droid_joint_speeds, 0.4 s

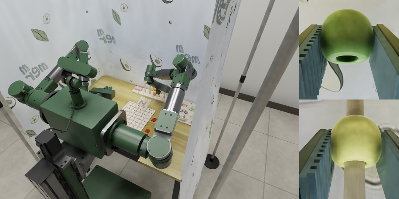R joints 15 97 -34 -72 67 62 -79, 654 -115 96, 69 -12 -71, 16 99 -1, 26. L joints -23 97 52 -140 -44 108 9, 453 229 124, 91 25 -34, -26 97 1, 26. Camera -395 -529 997, 66 34 -67, 46 -89 0

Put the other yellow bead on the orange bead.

[0.33, -0.03, 0.03, -0.01, 0.34, -0.01, -0.24, 0.83, 0.00, 0.00, 0.00, 0.00, 0.00, 0.00, 0.00, 0.83]
